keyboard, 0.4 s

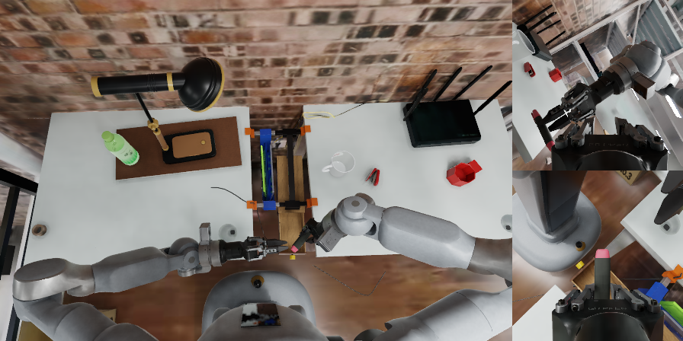R 158 1058 109, -31 95 -8, -70 -18 69, 25. L 81 938 76, 99 -7 10, -1 -87 -50, 32. Camera 1148, 0 95 31, 100 0 0

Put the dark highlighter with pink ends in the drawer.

R> a8 f54 w12 i6 q22 l9 x25
